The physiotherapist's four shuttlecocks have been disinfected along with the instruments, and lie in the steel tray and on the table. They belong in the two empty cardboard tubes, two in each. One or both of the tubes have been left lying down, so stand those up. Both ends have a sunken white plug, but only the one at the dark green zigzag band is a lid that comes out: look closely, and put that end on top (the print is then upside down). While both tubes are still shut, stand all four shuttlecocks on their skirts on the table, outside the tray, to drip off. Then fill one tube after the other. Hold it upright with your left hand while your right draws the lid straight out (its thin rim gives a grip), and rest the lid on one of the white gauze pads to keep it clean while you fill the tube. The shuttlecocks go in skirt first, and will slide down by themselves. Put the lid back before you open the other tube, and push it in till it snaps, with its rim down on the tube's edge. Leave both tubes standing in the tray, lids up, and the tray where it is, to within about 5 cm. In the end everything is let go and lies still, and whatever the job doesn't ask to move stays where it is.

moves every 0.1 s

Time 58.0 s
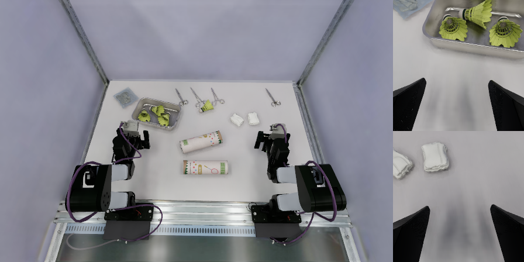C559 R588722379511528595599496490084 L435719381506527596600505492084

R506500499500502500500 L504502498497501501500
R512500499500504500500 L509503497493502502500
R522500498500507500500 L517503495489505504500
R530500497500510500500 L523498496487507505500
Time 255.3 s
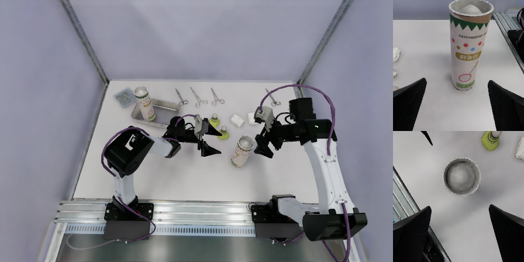C559 R561678346438572533548501588080 L531702358600500492492499400083

L514514495498503502500
L512514495499502502500
L511513495499502502500
L513512496
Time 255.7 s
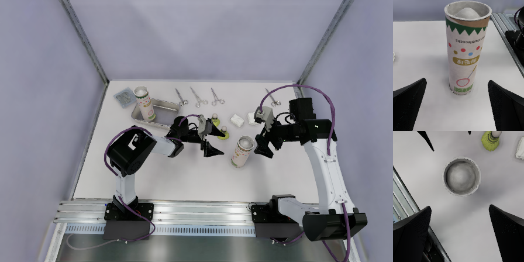C559 R561678346438572533548501588080 L535702357599500489489499401083

L513512496499502501500
L513513496499502501500
L513514497499502501500
L511512497
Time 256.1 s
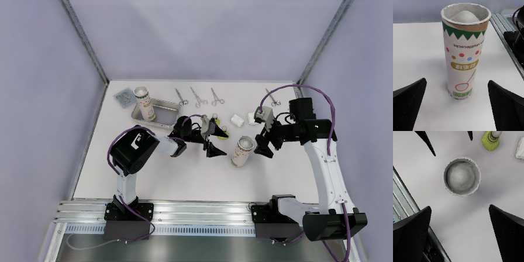C559 R561678346438572533548501588080 L538702356599500487487499401083

L508511498
L505511498
L504511498
L504512498
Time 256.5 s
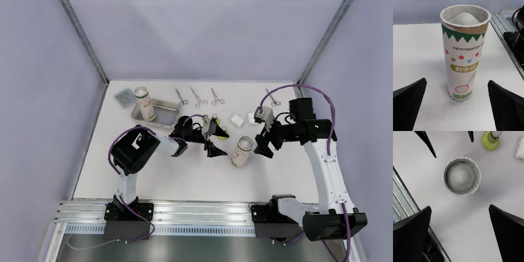C559 R561678346438572533548501588080 L538702356599500486486499401083

L504512498
L504510499
L502505500
hold
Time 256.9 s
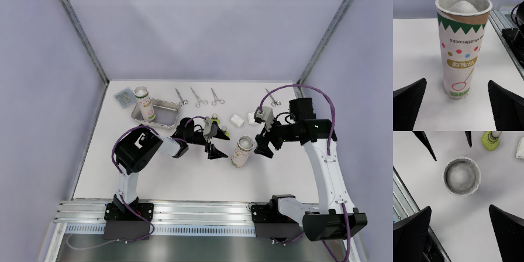C559 R561678346438572533548501588080 L539706355599502485485497401083

L501497501
L501497501
L500498501
hold
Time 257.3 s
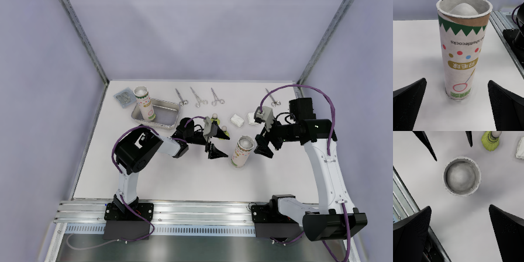C559 R561678346438572533548501588080 L539705356599501486486498401083

hold
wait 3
R496499504499502500500 L505501500
R493498508499503500500 L510501499
R486496513 L520502498500499501500
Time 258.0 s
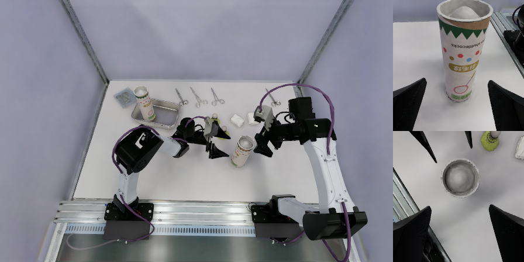C559 R561678348439572533548501587080 L541704356599500486486499401083

R480494517 L526504497
R476494515500499500500 L529506496
R476494513501497500500 L527510497498498503500
R484496509 L518511499498498503500
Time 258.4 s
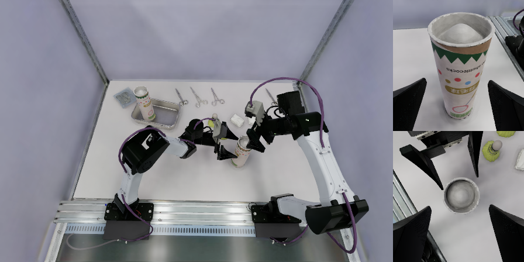C559 R553677351437572530545502589080 L550704354599500485485500401083

R492497505 L515511500497498503500
R497498503 L514510500498498503500
R499498502 L513509500498498503500
R499498502 L512508498498499503500
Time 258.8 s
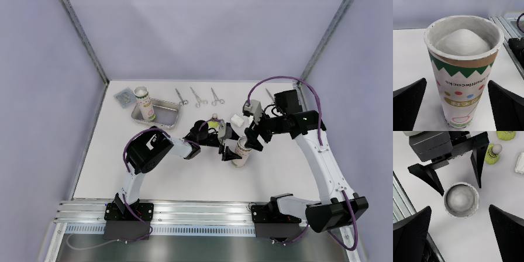C559 R552677352437572530545502589080 L553705354599500487487500401083

R499498501 L510508497498500502500
R499498501 L509507498
L509508497499501502500
L508506496
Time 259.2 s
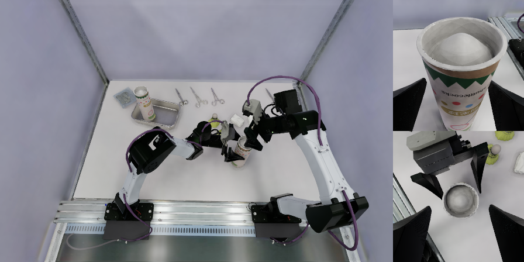C559 R552676352438572531546501589080 L557706353599500486486500401083

L505505497
L503506499
L501506500498501502500
L501507500498501502500
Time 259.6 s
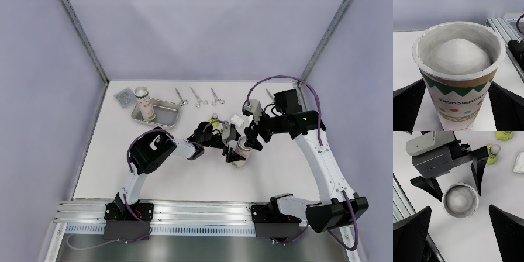C559 R552676352438572531546501589080 L558705352599500486486500401083

L500507500498501503467
L500506500498500503467
L500505500499500502475
L499504500499500502486
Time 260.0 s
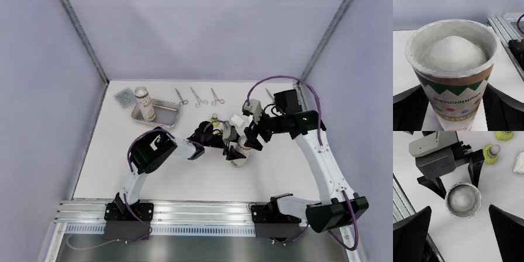C559 R552676352438572531546501589080 L558706352599500486486500401065

L499504499499500502486
L499504499499500502486
L499504499
L499504499
L499504499
L499504499
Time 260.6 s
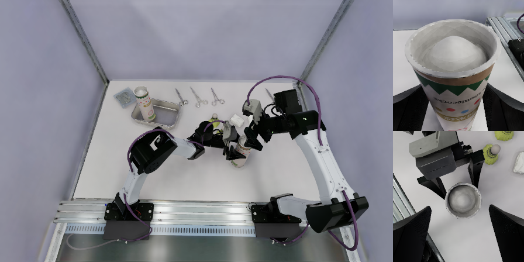C559 R552676352438572531546501589080 L558706352599501485485500401065

L499504499
L499504499
L499506499
L499508499
L499508499
L499507499
L499507500
L499508500
L499507500
L499507500
L499507499
L499507499
L499507500
L499507499
L499507500
L499507500
L499506499
L499506500
L499506500
L499506500
L499506500
R498505503 L499506500
R497510506501500501500 L499506500
R497517508 L499506500
R498526508 L499506500
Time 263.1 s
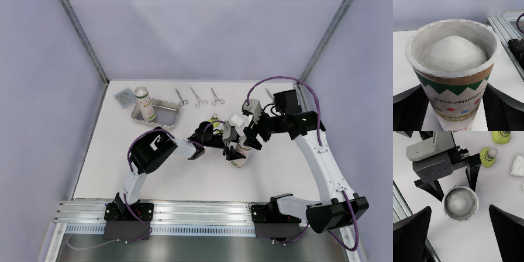C559 R552676354437571533545499589080 L558706352599500485485500401065

R498528506 L499506500
R498525506 L499506500
R499523503 L499506500
R500525499498500500500 L499506500
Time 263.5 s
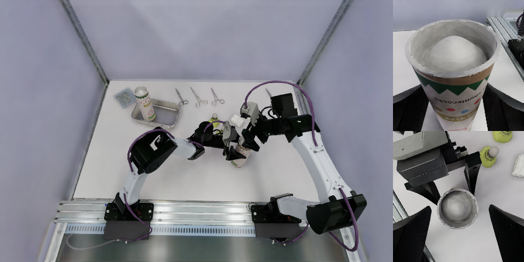C559 R551683355437571533545499589080 L558706352599500485485500401065

R500522497497500500500 L499506500
R500515498 L499506500
R500510499 L499506500
R500510499 L499506500
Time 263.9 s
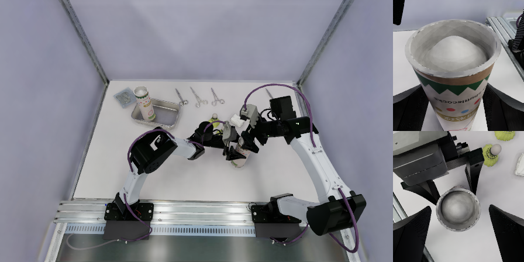C559 R551685355437571532545499589080 L558706352599500485485500401065

R500510498497500500480 L499506500
R500511498497500500480 L499506500
R500509498497500500485 L499506500
R500507498 L499506500
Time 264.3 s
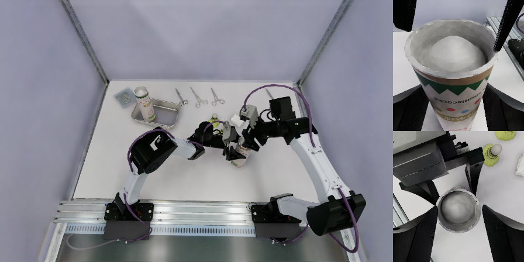C559 R551686355437571532545500589061 L558706352599500485485501401065

R500507498 L499506500
R500507498 L499506500
R501502497497500500500 L500505501
R501498497497501499500 L500505501
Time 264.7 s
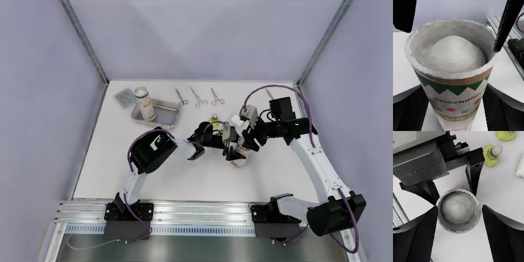C559 R551686354437570532545500589061 L558706352599500485485501401065

R502494496496501499500 L500505501
R502490496496500499500 L500505501
R503484494495501499500 L500505501
R503479491495500499500 L500504501
R502470495498500500500 L500505501
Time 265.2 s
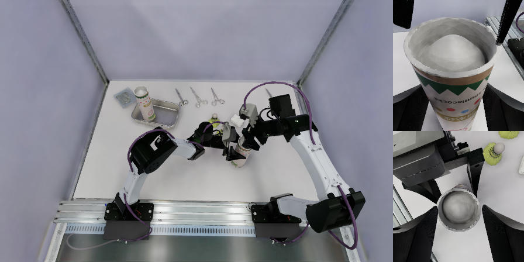C559 R551685354437572530545502589061 L558706352599500484484502401065

R500463499501500500500 L500504502
R500470502 L500505502
R500479501 L500505502
R501489498 L500505501
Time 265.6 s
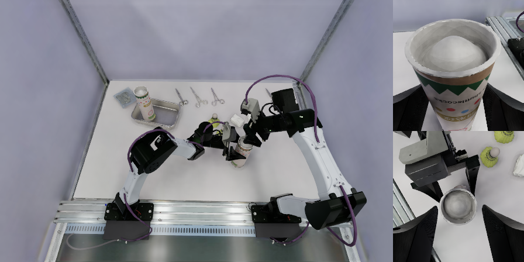C559 R551678354437572530545502589061 L558706352599500484484502401065

R501491498 L500505502
R501490500 L500505502
R501489501 L500504501
R500490501 L500505501
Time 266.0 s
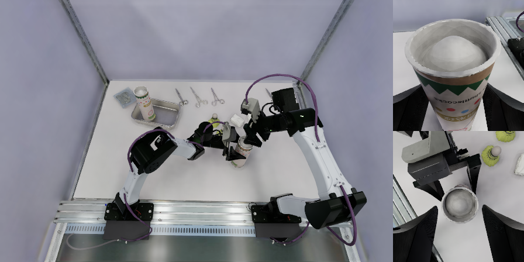C559 R551677354437572530545502589061 L558706352599500484484502401065

R500493500 L500505501
R500497500 L500505502
L500505502
L500505502
